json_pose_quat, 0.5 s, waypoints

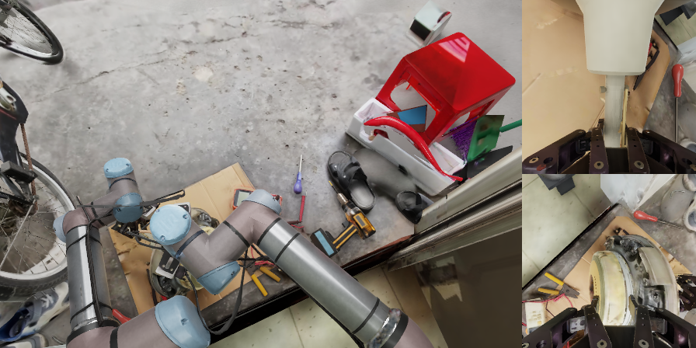R 518 198 266, 5 7 -100, 59 80 9, 49. L 670 393 68, -37 15 -92, -66 65 38, 29. Camera 302 50 1138, 41 -11 -91, -26 -97 0
{"right": {"position": [0.518, 0.198, 0.266], "rotation": [0.015, 0.314, 0.948, 0.042], "gripper": 0.049}, "left": {"position": [0.670, 0.393, 0.068], "rotation": [0.143, 0.394, -0.896, -0.147], "gripper": 0.029}}

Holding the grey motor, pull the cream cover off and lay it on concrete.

{"right": {"position": [0.520, 0.200, 0.260], "gripper": 0.050}, "left": {"position": [0.669, 0.393, 0.068], "gripper": 0.000}}
